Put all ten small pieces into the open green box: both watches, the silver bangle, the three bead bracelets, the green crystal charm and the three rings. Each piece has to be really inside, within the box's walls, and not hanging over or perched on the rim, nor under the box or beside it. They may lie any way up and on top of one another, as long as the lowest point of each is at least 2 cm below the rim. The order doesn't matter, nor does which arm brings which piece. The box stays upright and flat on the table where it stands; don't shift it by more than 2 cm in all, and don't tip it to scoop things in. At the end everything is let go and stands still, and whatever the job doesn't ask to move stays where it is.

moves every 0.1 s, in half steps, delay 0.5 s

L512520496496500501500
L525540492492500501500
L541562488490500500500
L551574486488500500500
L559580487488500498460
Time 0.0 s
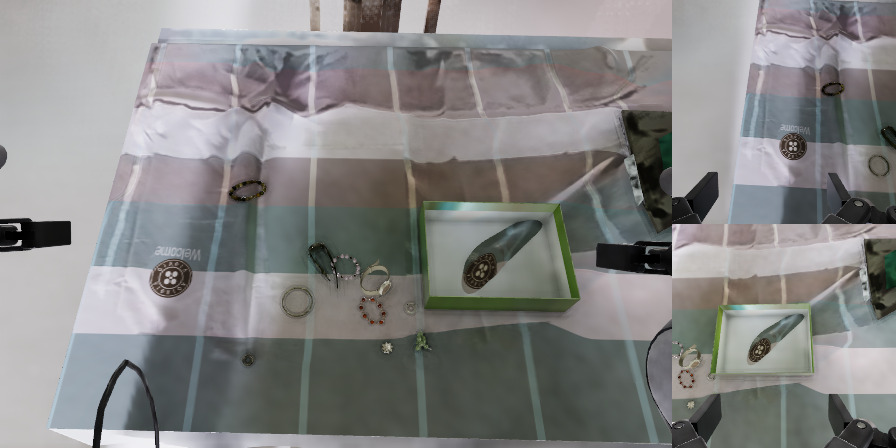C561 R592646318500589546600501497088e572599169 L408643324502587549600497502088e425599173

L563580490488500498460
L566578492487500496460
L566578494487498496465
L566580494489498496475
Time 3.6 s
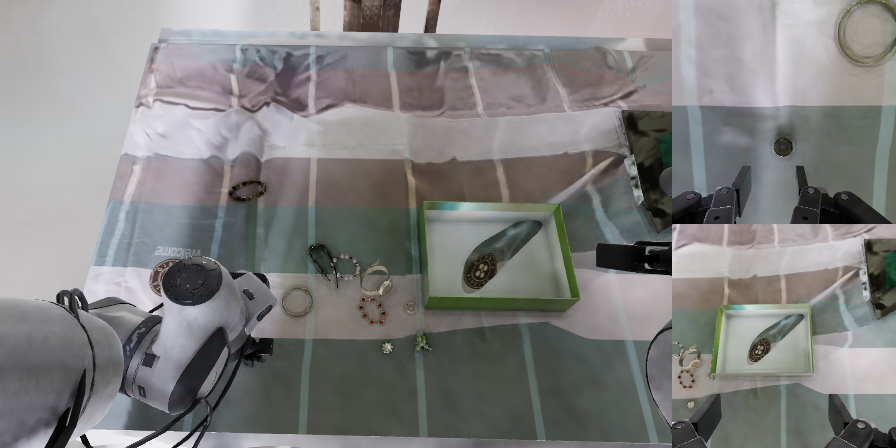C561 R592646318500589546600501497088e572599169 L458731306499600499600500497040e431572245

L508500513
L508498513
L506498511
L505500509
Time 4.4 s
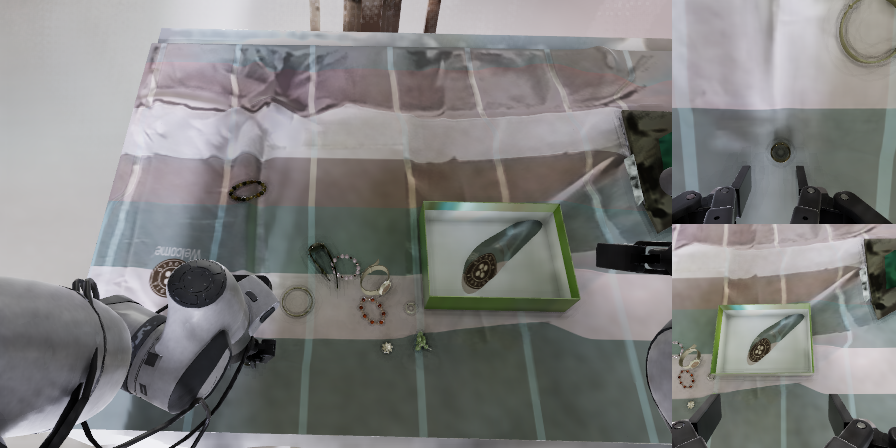C561 R592646318500589546600501497088e572599169 L459734307499600499600500498040e432573250

hold
hold
L500502502
L501504504
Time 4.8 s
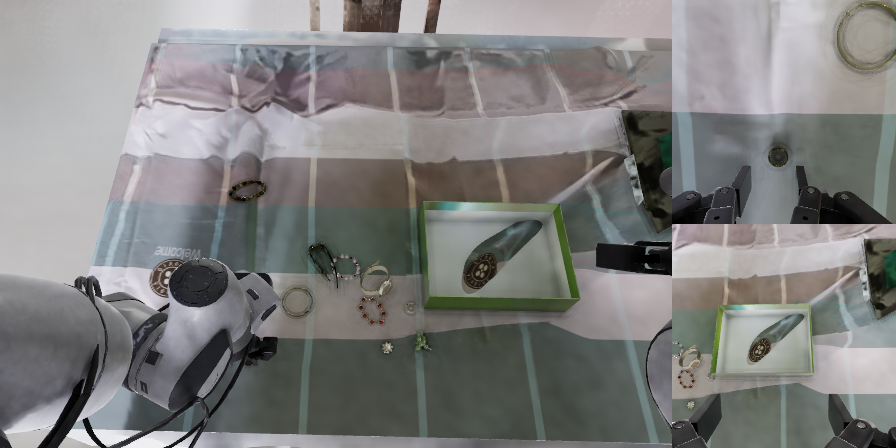C561 R592646318500589546600501497088e572599169 L459734308500600500600500498040e432573251

L503508506
L503510506
L503512506
L503512506
L501514506
L501514504
L499514504
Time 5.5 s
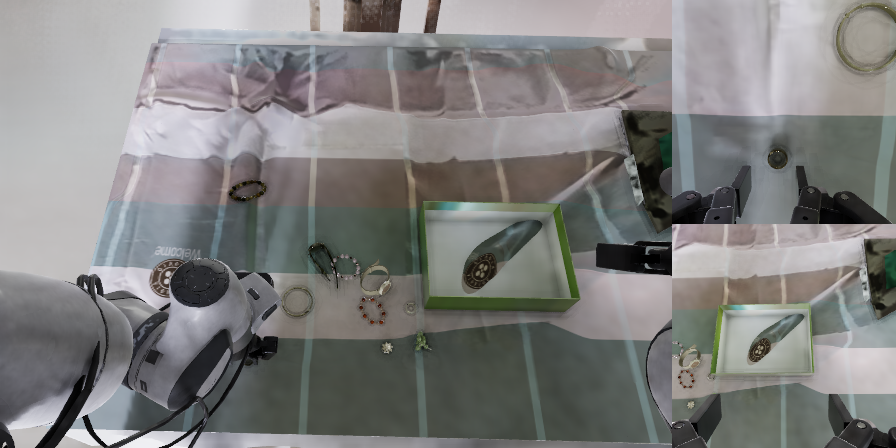C561 R592646318500589546600501497088e572599169 L460734308500600500600500498040e432573252

L496514503
L496514503
L494514503
L497514505
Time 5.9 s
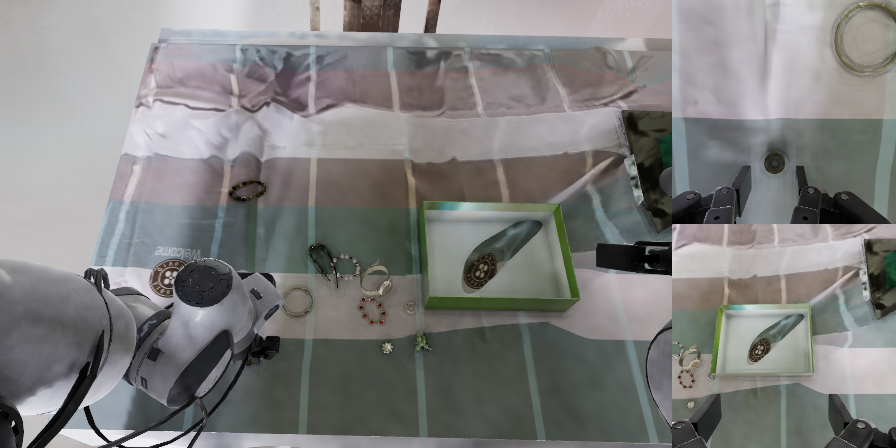C561 R592646318500589546600501497088e572599169 L460736309500600500600500498040e432574254

L497514505
L496514503
L498514502
L498514500
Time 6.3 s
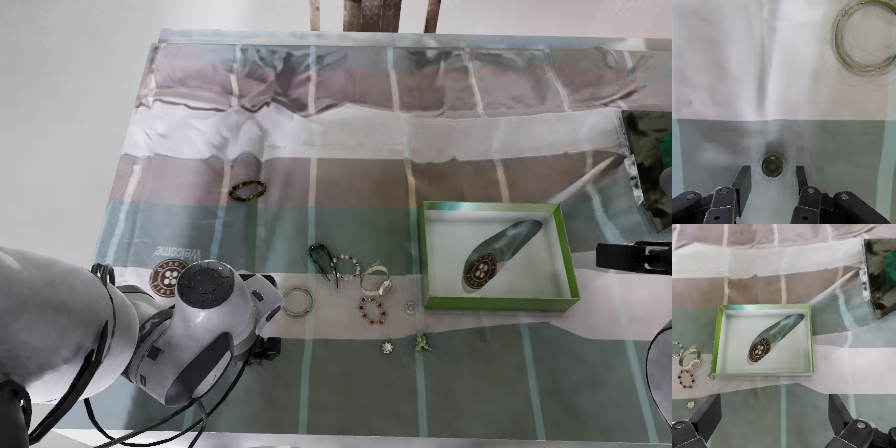C561 R592646318500589546600501497088e572599169 L461738309500600500600500498040e432575257

L500512502
L502512500
L502512500
L502514500
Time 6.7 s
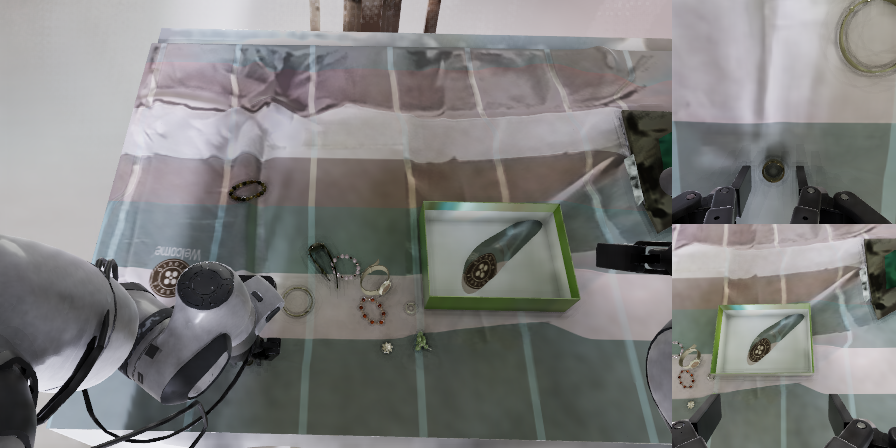C561 R592646318500589546600501497088e572599169 L460739309500600500600500498040e431576260

L502514500
L502514502
L500500500
hold
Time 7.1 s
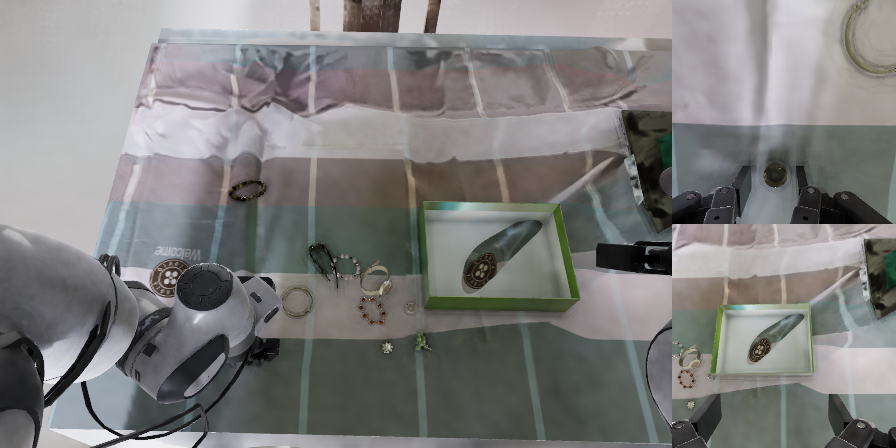C561 R592646318500589546600501497088e572599169 L460741309500600500600500498040e431577263

hold
hold
L502498498500500500460
L502496498498500500460
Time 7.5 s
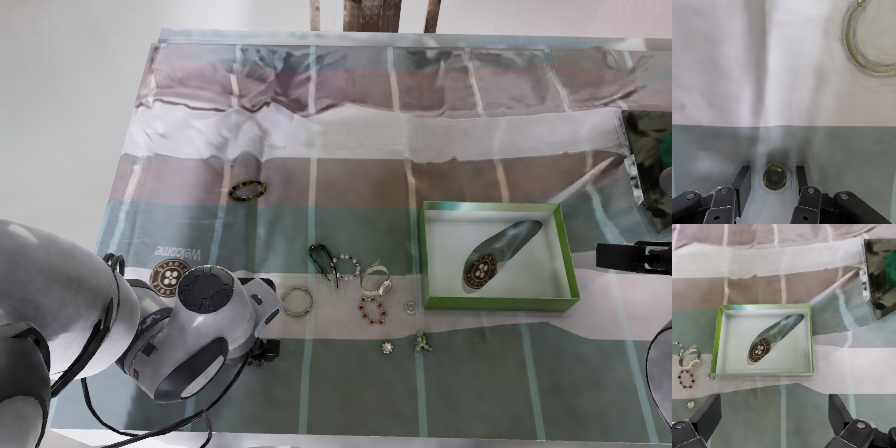C561 R592646318500589546600501497088e572599169 L460742309500600500600500498040e431577264

L501494496498500500463
L495496495498498500474
L495496493498500500481
L493496495498500500481
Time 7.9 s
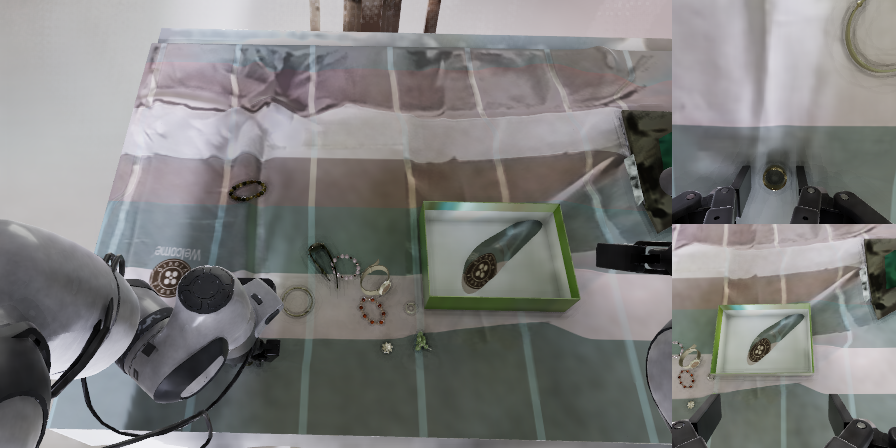C561 R592646318500589546600501497088e572599169 L460742309500600500600500498039e432577264

L493496495498500500481
L491496495
L491496495
L491496493
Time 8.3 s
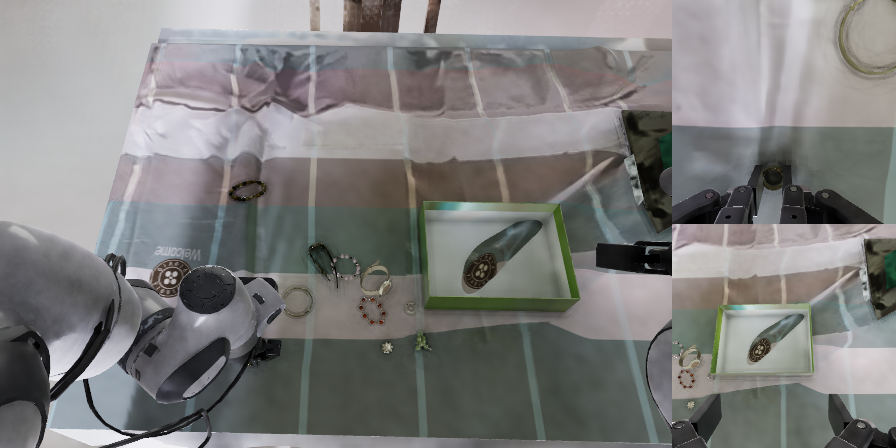C561 R592646318500589546600501497088e572599169 L461741309500600501600500498019e432577264

L491496493
L493496495
L493496495
L493496495
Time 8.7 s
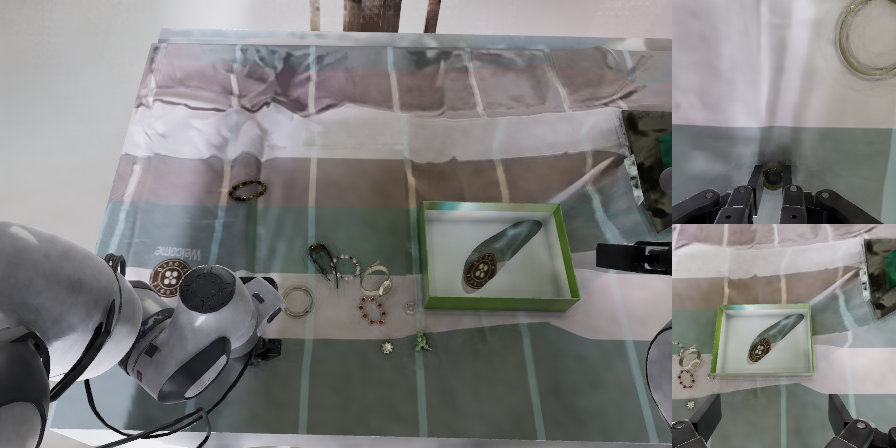C561 R592646318500589546600501497088e572599169 L461741309501600500600499499019e432577264

L495496497
L498496500
L500496502
hold
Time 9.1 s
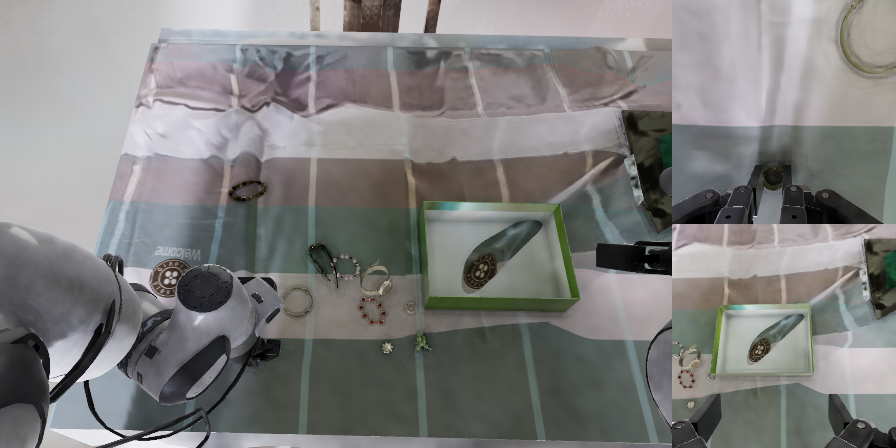C561 R592646318500589546600501497088e572599169 L461741309501600500600499498019e432577263

hold
hold
L504478501
L509454505
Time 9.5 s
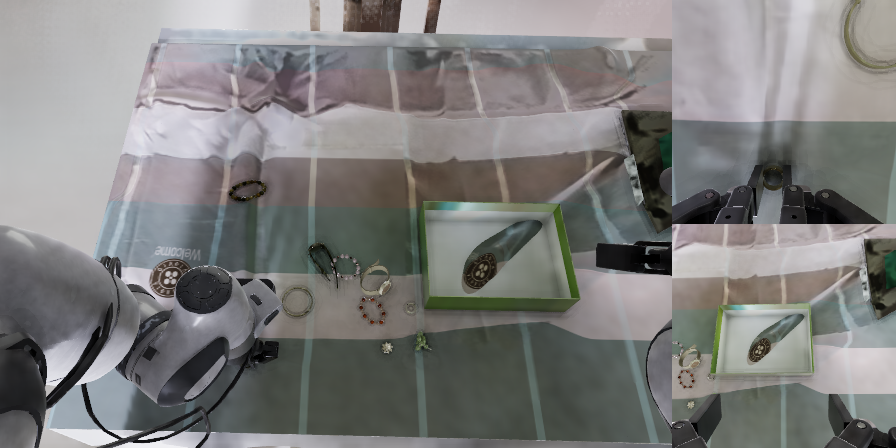C561 R592646318500589546600501497088e572599169 L460741308500600500600500498019e432577263

L531418520
L554388534
L581376552
L603378563
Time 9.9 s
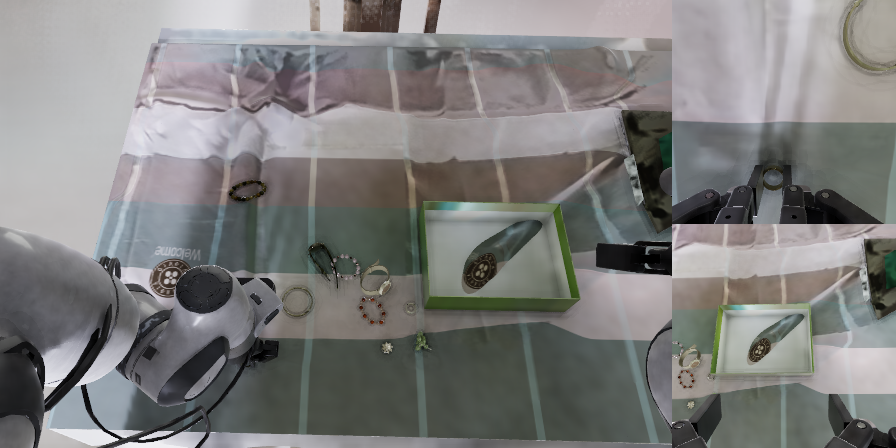C561 R592646318500589546600501497088e572599169 L460741308500600500600500498019e432576261

L617388567
L627402566
L634412567
L634418569
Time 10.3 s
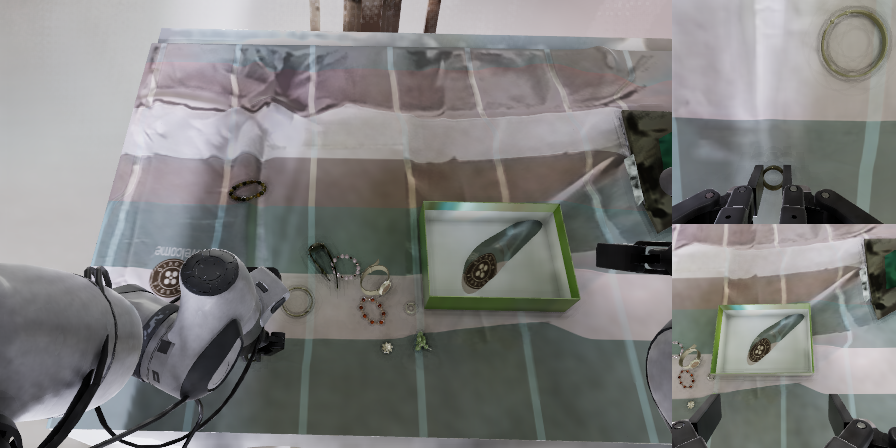C561 R592646318500589546600501497088e572599169 L465731310501600498600499499019e432573251

L621436567
L609456564496496501490
L599476564496494501490
L597490564496494501490
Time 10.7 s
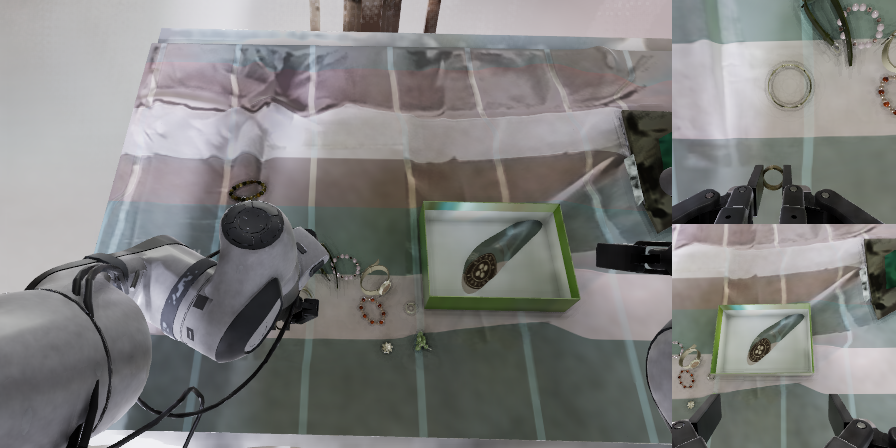C561 R592646318500589546600501497088e572599169 L480713319500600501600500496019e433572241

L597500566496494503490
L601508566496494503490
L603518567496494501490
L604526569496494501490
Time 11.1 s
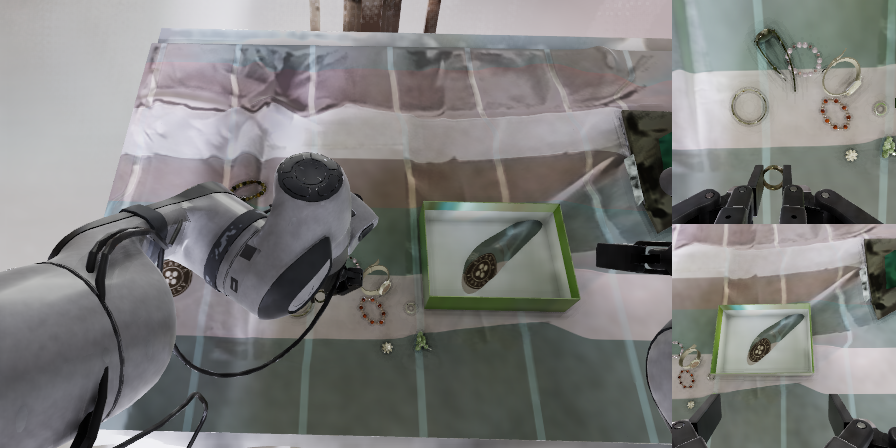C561 R592646318500589546600501497088e572599169 L496701326501600501600499496019e435573244

L600538570496494501490
L598546570498494502490
L596554572498492502490
L594560573498492502490
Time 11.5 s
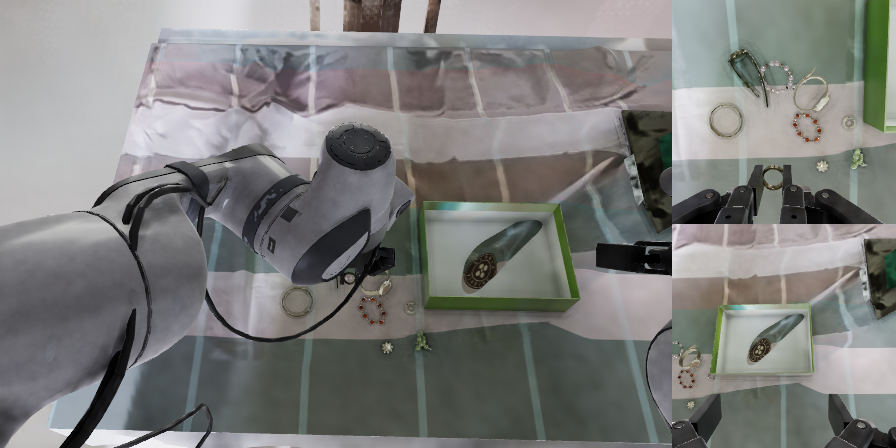C561 R592646318500589546600501497088e572599169 L508697332500600501600500495019e437575254

L592566573498492502490
L590568575499492504490
L590570575501492504490
L590572575501492504490
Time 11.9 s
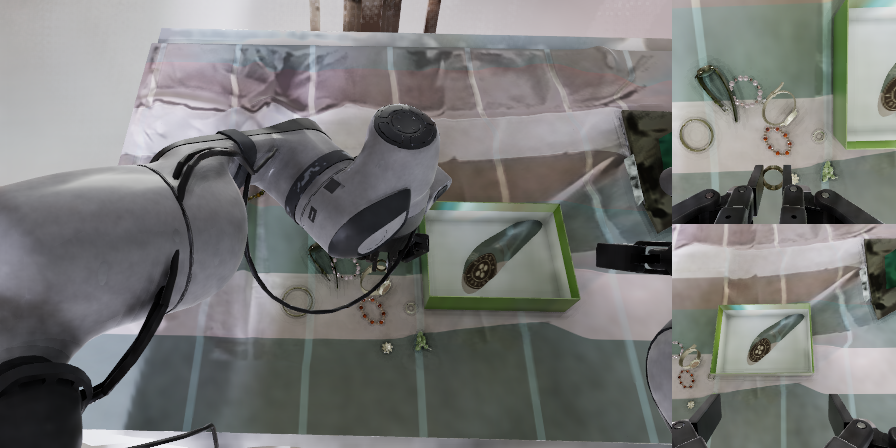C561 R592646318500589546600501497088e572599169 L521698338501600500600499495019e441580266

L590574575503492506490
L588576576503492506490
L586582574503492506490
L582588575503492506490
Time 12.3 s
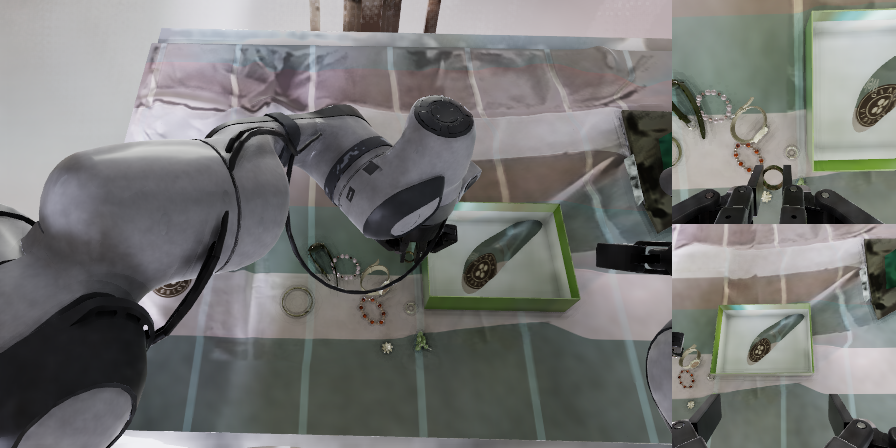C561 R592646318500589546600501497088e572599169 L534703345502600499600498495019e447588277

L576598573503492506490
L571606570505492507490
L560614564505492507490
L549612557507492507490
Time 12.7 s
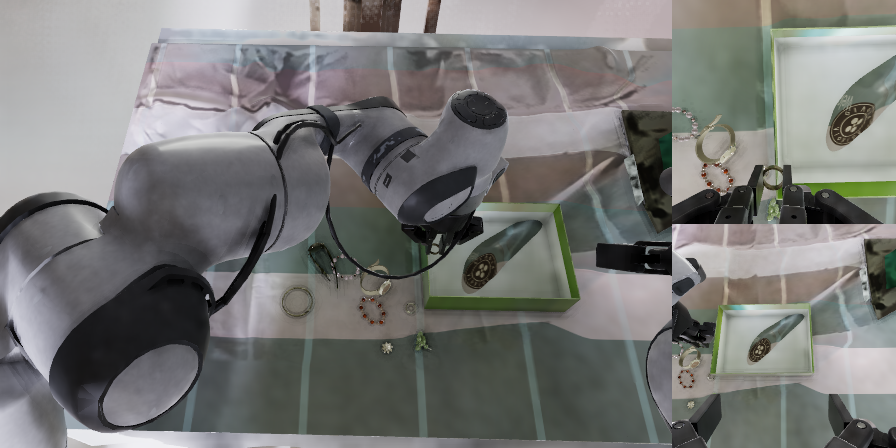C561 R592646318500589546600501497088e572599169 L546708351502600498600498495019e454598285

L538604549507492507490
L523594543507494507490
L512584539507494507490
L505576534507494507490
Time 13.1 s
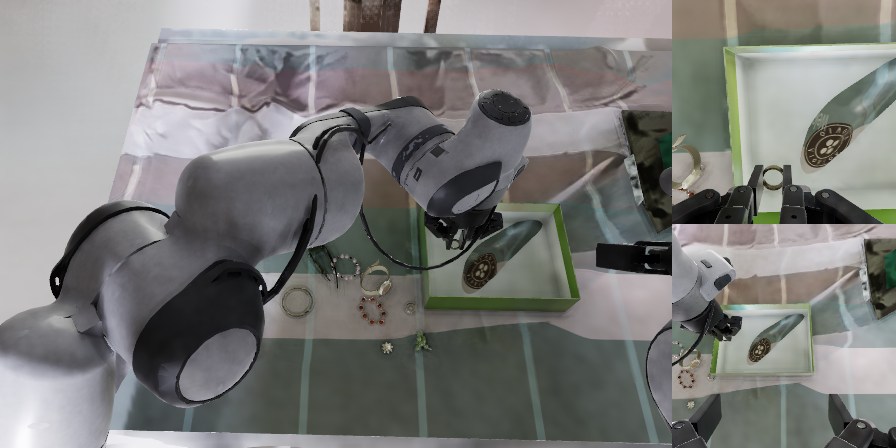C561 R592646318500589546600501497088e572599169 L556716356503600497600497495019e463610291

L501570530507494507490
L498566529507496509490
L498564527509496509490
L498562525509496509490
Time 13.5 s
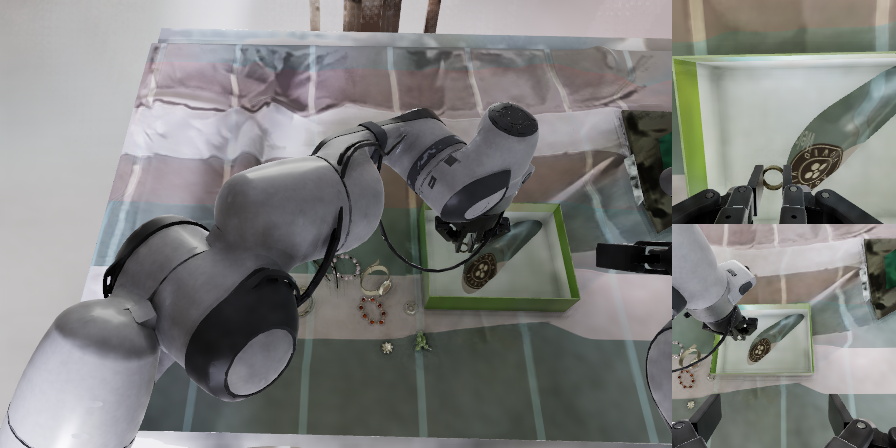C561 R592646318500589546600501497088e572599169 L562725359503600496600497496019e468621294

L497558523509496509490
L495556523509496507490
L495554523509496507490
L496552525509496507490
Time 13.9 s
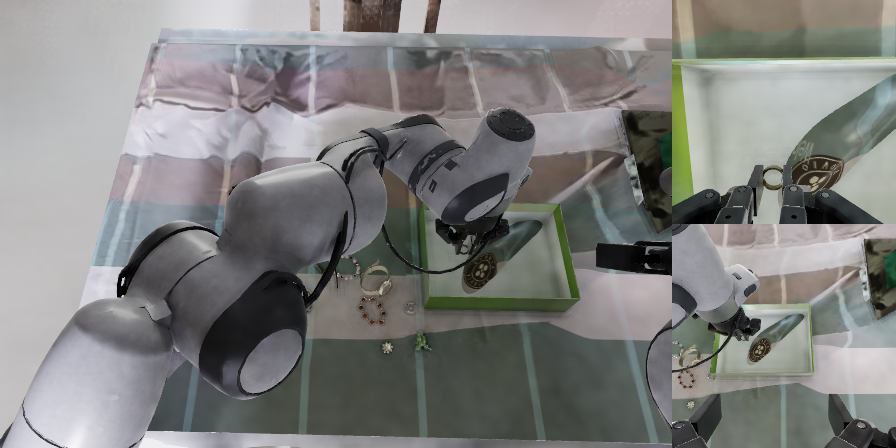C561 R592646318500589546600501497088e572599169 L563730361503600496600497497019e470625295

L496550525509496507490
L496548525509496507490
L495546523509496507490
L495544523509496507515
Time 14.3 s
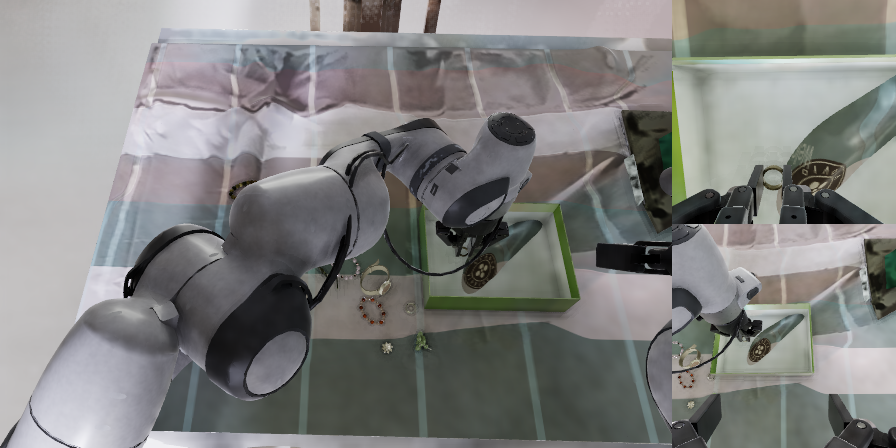C561 R592646318500589546600501497088e572599169 L564732361503600495600497496019e471627295

L495544523509496507515
L499540518507496505515
L502530512505496503507
L503516508
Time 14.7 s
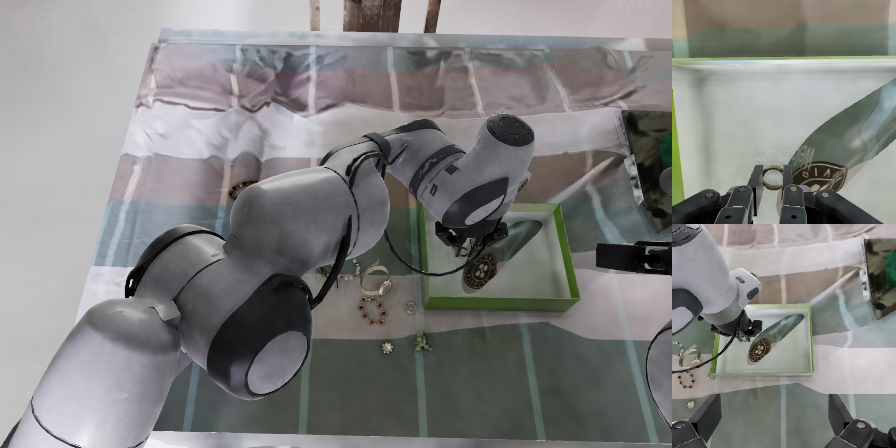C561 R592646318500589546600501497088e572599169 L564733361503600495600497497019e471628295

L503504506
L501494504
L500492502
L498494500
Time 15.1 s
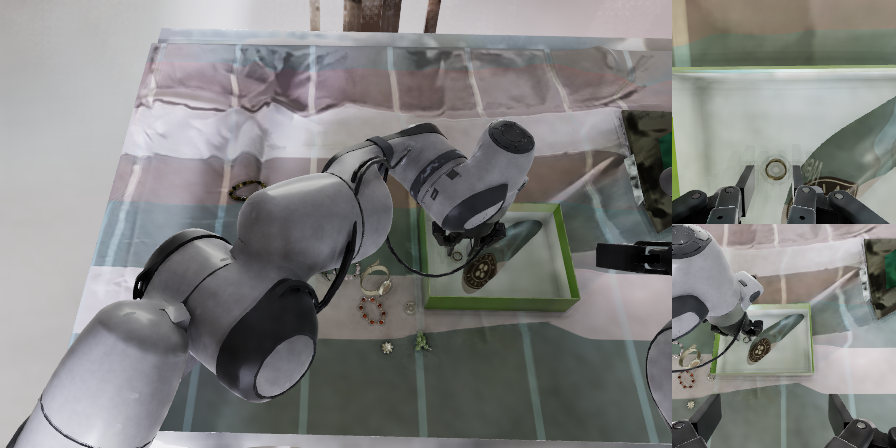C561 R592646318500589546600501497088e572599169 L563737363500600498600500497034e472631295

L497498496
L495498497
L495498497
L495498497
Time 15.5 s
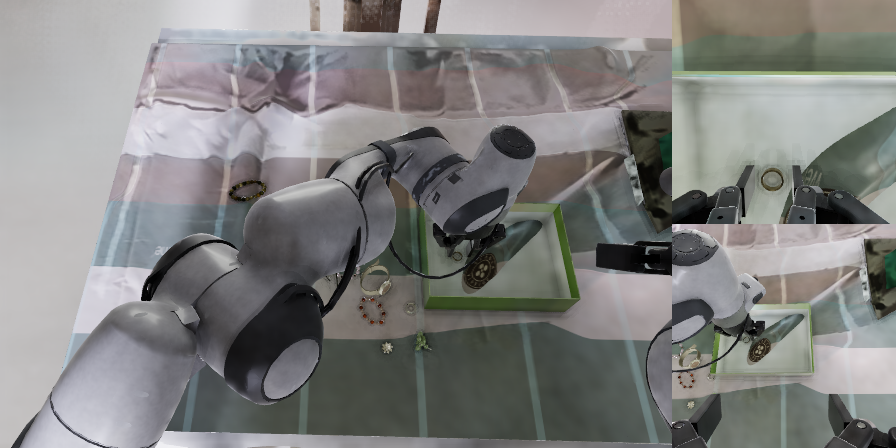C561 R592646318500589546600501497088e572599169 L563739364499600499600501498034e473633295

L495498497
L495498497
L495498497
L495498497
L495498497
L497498496
L498498498
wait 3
L500476498
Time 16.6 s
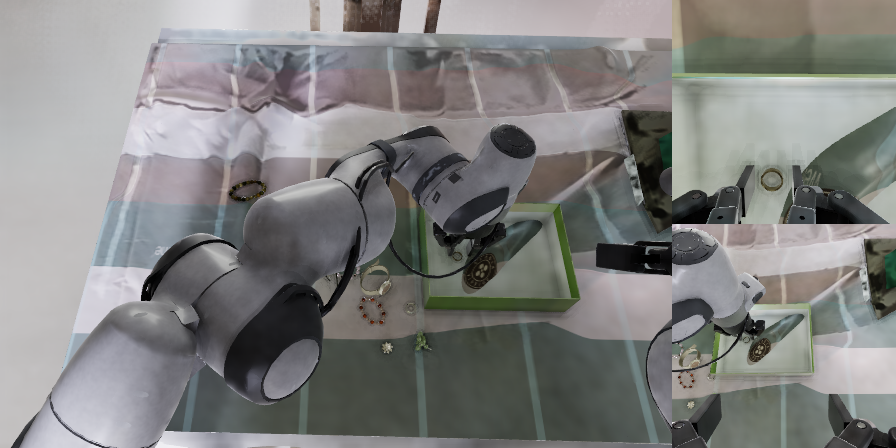C561 R592646318500589546600501497088e572599169 L563739364499600499600501498034e473633295

L500454498
L480412491
L463378483
L428368466
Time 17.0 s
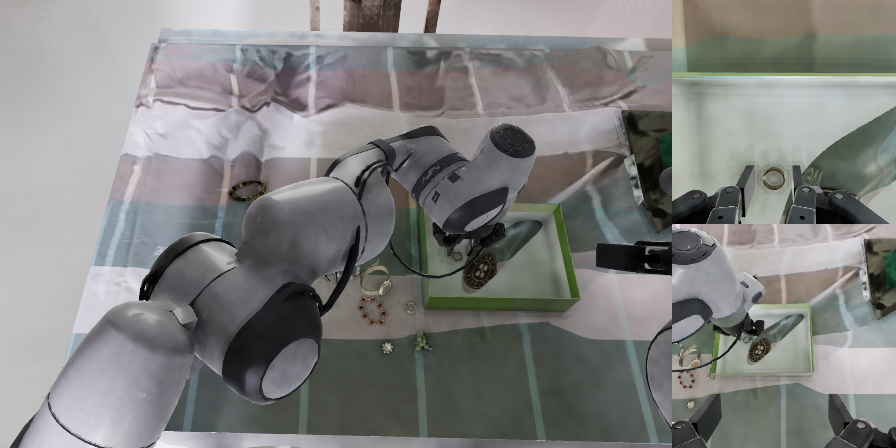C561 R592646318500589546600501497088e572599169 L563738364499600499600501498034e473632295

L397370451
L384402441494502503500
L385432438494502503500
L393464437496504501500
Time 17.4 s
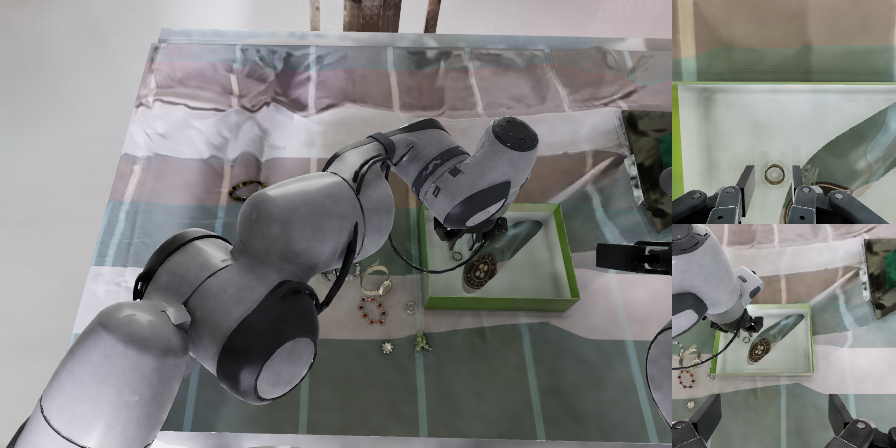C561 R592646318500589546600501497088e572599169 L563732365500600501600500498034e471627294

L402484440496504499500
L408498441495506497500
L411502447495506497500
L414506450497506494500
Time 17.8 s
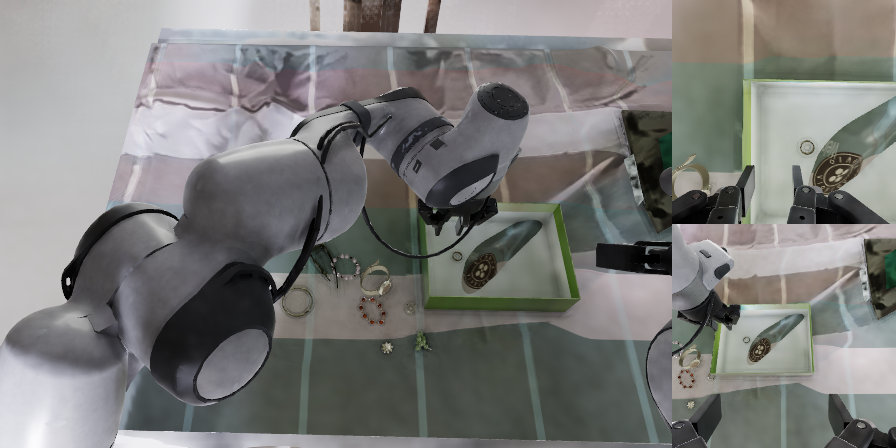C561 R592646318500589546600501497088e572599169 L551714363499600502600501500034e462610291

L418508452497506494500
L420514453497506494540
L424516455497506496540
L427518458499506496540
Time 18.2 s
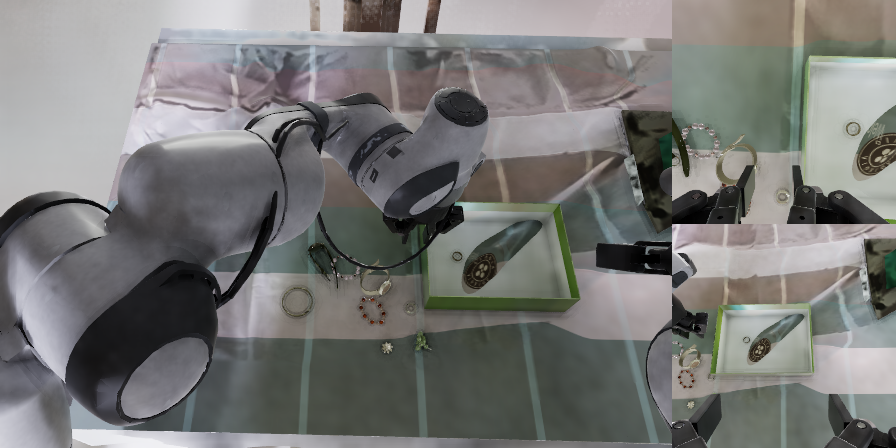C561 R592646318500589546600501497088e572599169 L535712357498600501600502501034e453597285

L431520460499506494530
L432520462499506494521
L430518466499506494511
L430518468499506496500
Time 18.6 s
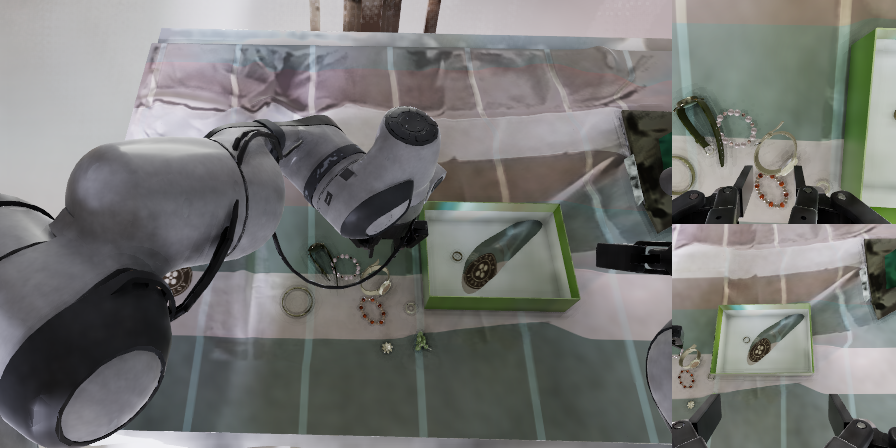C561 R592646318500589546600501497088e572599169 L520715351498600500600502501042e446589280

L431518472501506496500
L433520474501508496500
L435524473501508496500
L442526476501506496500
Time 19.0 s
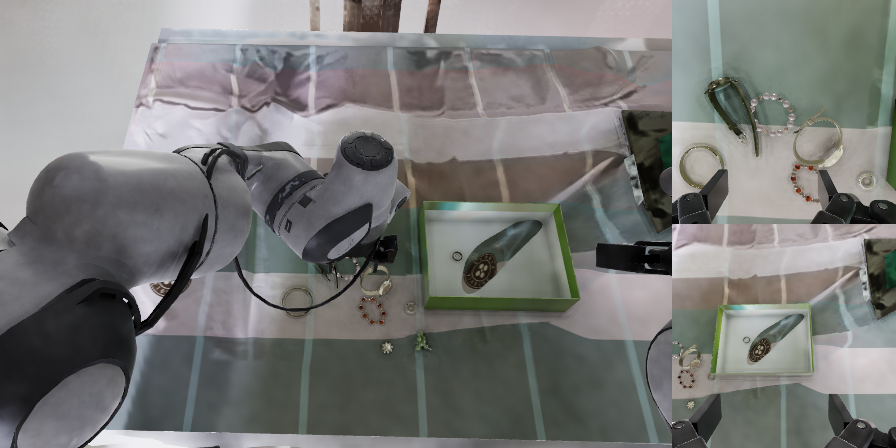C561 R592646318500589546600501497088e572599169 L507721345498600499600502501077e442585276

L453526483501506496500
L466522489501506496500
L483522496501508496500
L494520503501508496500
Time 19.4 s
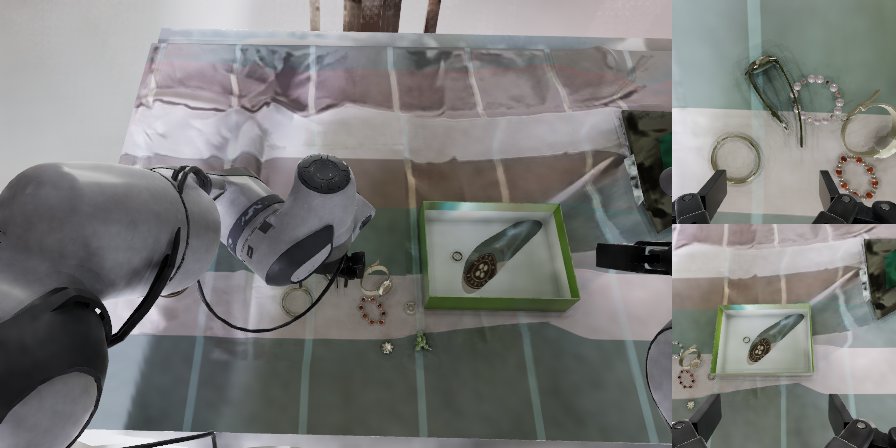C561 R592646318500589546600501497088e572599169 L493726340498600499600502501078e438582273

L503518508502508498500
L508518513502508498500
L511518517502508498500
L513520518502508498500
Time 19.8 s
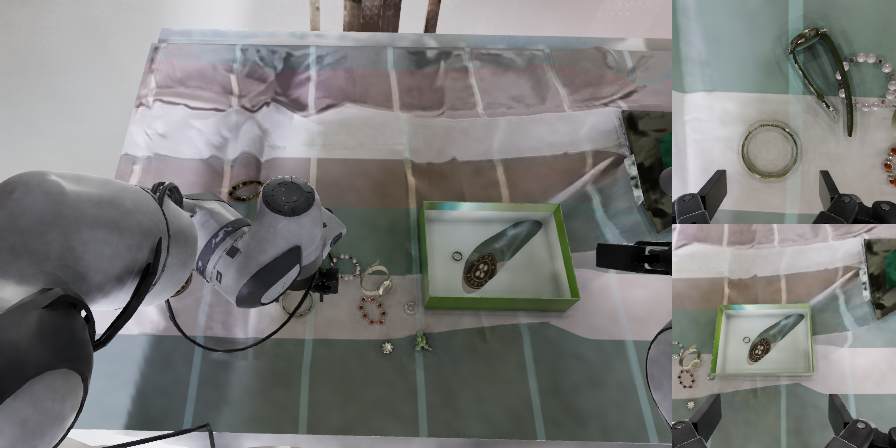C561 R592646318500589546600501497088e572599169 L483732335499600499600501502078e436581272

L513522518502508498500
L517518518502508498500
L519518517502508498500
L523516519502508498500
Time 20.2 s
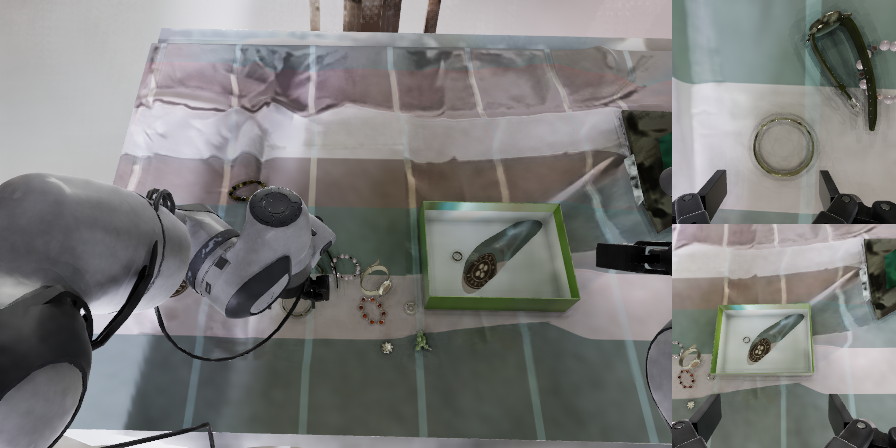C561 R592646318500589546600501497088e572599169 L480735333499600499600501502078e435581272

L523514521502508498500
L525510520502508498500
L525508520500508498500
L525506520500508500500
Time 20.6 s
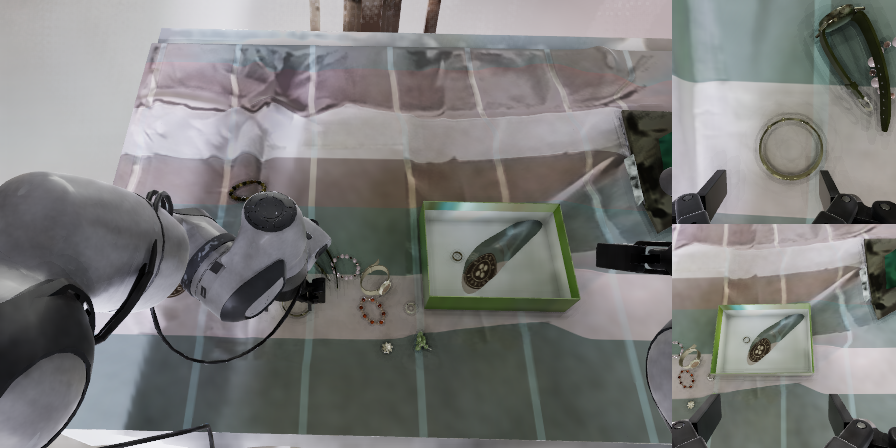C561 R592646318500589546600501497088e572599169 L478737333499600499600501502078e435582273

L525506520502508500500
L525506520502508500500
L525506520500506498500
L519506517
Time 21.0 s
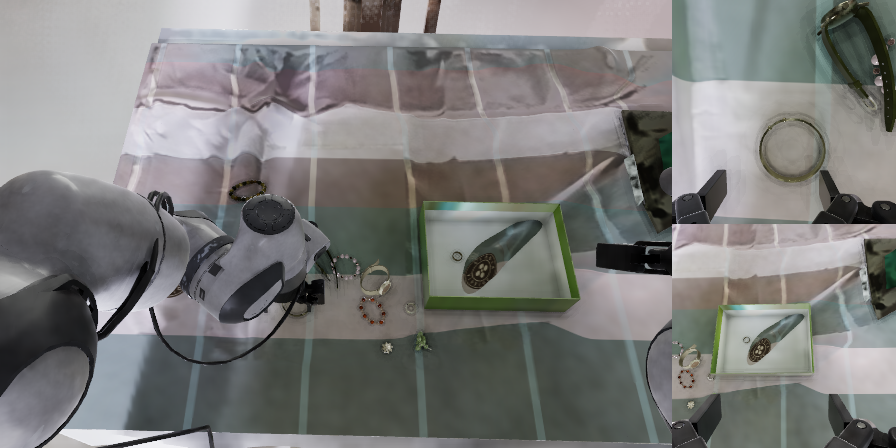C561 R592646318500589546600501497088e572599169 L478738333500600499600500501078e435583274

L512504512
L503502506
hold
L495498497
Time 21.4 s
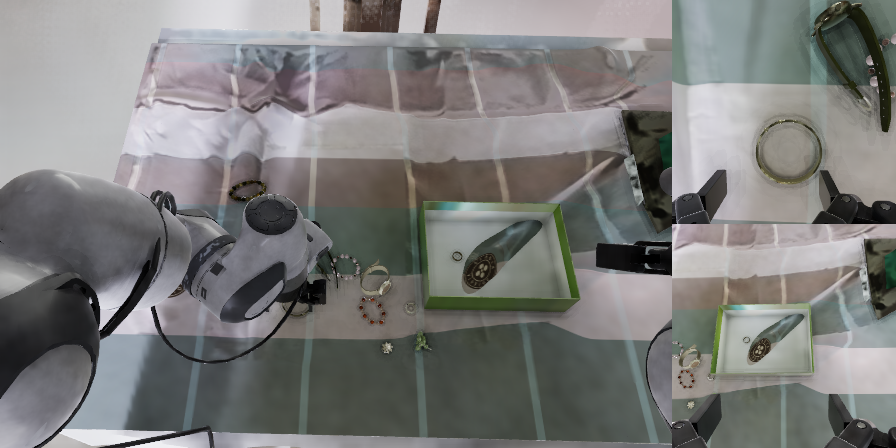C561 R592646318500589546600501497088e572599169 L479738334500600500600500500078e435583275

L495496495
L495496495
L495496495
L495496495
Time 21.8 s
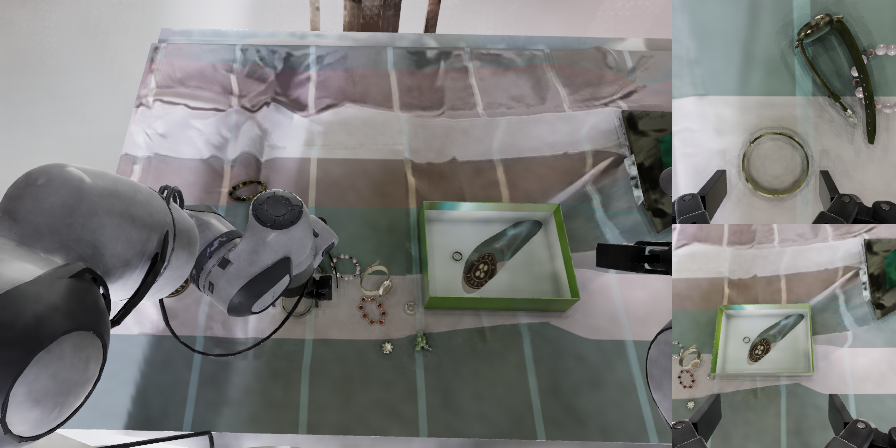C561 R592646318500589546600501497088e572599169 L482739336501600500600499498078e436584277

L495494497
L497494496
L498494498
L498494498
L498494498
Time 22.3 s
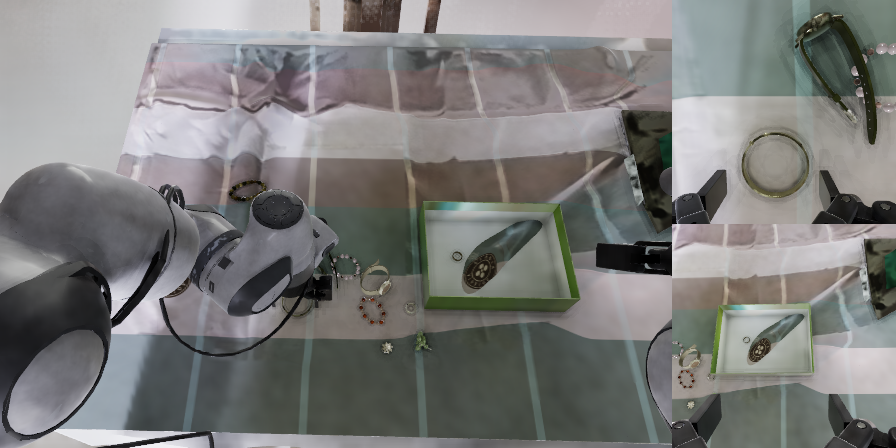C561 R592646318500589546600501497088e572599169 L481739336500600499600500498078e436585277

L500496498
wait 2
L499500496
L499500496
hold
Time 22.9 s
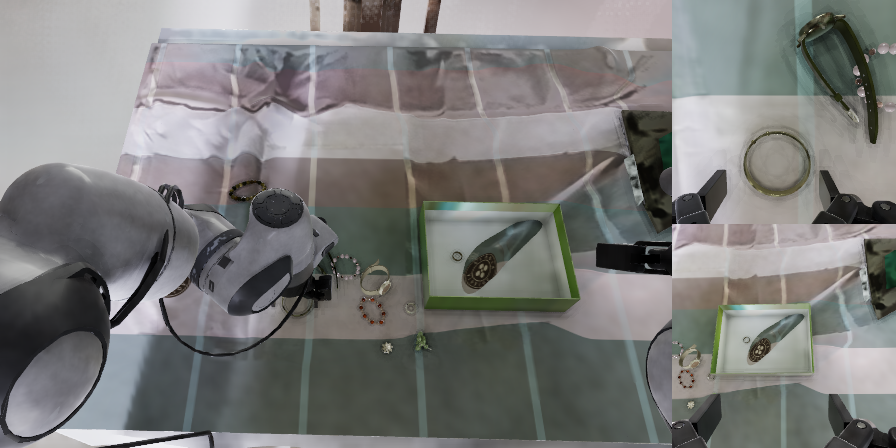C561 R592646318500589546600501497088e572599169 L481739336500600499600500498078e436584277

hold
hold
hold
L505506505
L505510507
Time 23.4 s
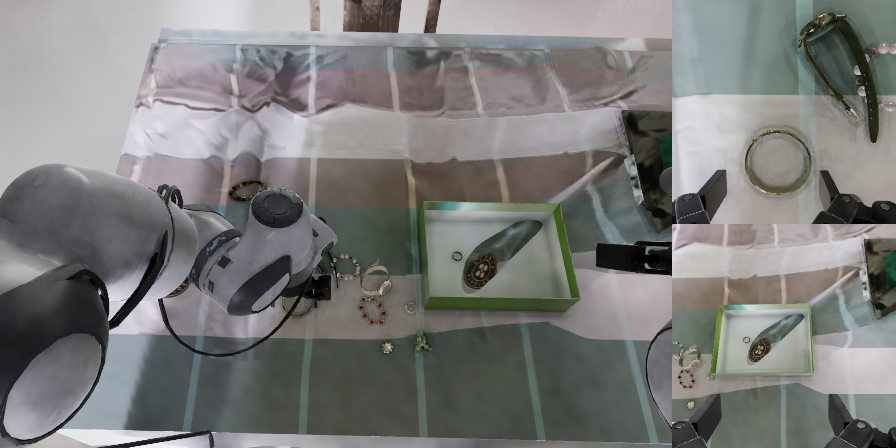C561 R592646318500589546600501497088e572599169 L481739336500600499600500498078e436584277

L507512509
L507518509
L507524509
L507530509
L506532511
L508528513
L508524515
L511520519
L511518519
L511518521
L511518517
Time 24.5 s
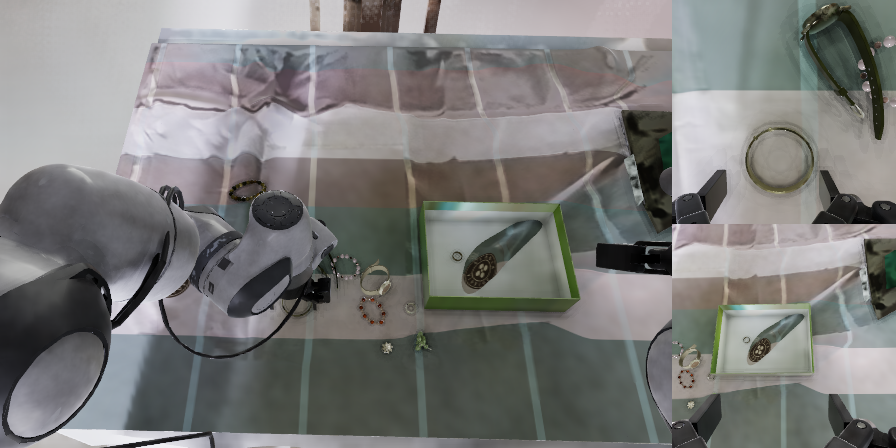C561 R592646318500589546600501497088e572599169 L480740335500600498600500498078e436585277

L508514511
L505510505
L502502502502498502460
L500498500502498502460
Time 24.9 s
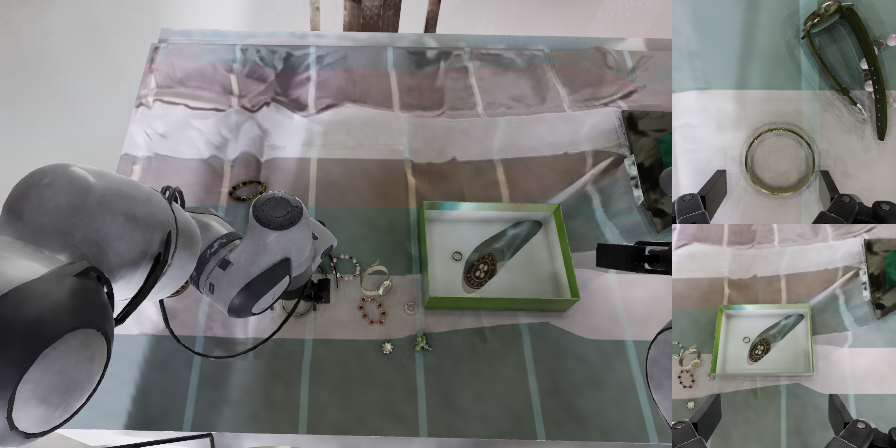C561 R592646318500589546600501497088e572599169 L481741335500600498600500498078e437585278

L500494500502498502460
L500500500500500500500
L500500500500500500506
L500500500500500500506
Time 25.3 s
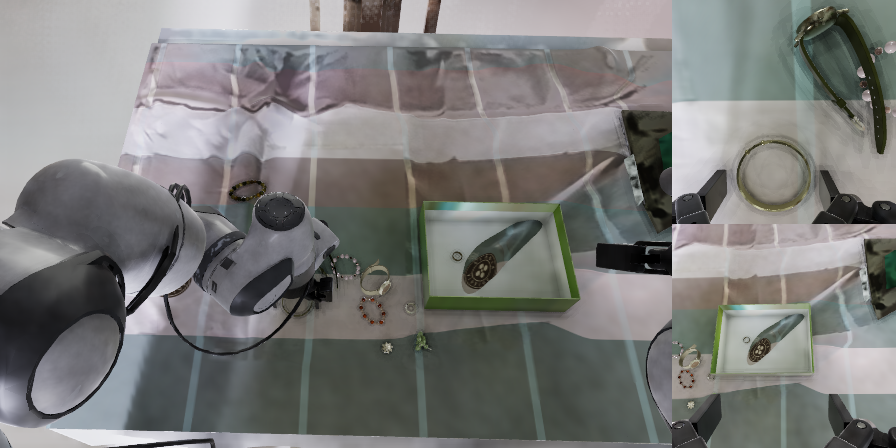C561 R592646318500589546600501497088e572599169 L482743337500600499600500497076e437587280

L498500500500500500506
L498498498500500500460
L498498498500500500460
L498498498500500500460
